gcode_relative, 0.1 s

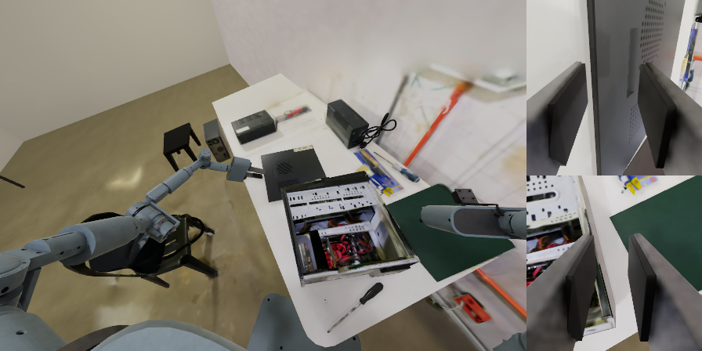R 559 -234 310, 48 12 -87, 23 -97 -1, 21. L 760 371 36, 39 -73 -55, 27 -49 83, 34. Base. Head 23 55. Camera 255 18 794, 51 35 -78, 35 -92 -18

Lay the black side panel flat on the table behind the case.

T2 G91 G1 X-4.7 Y8.7 Z6.9 A0.3 B-0.1 C0.0 S42.8
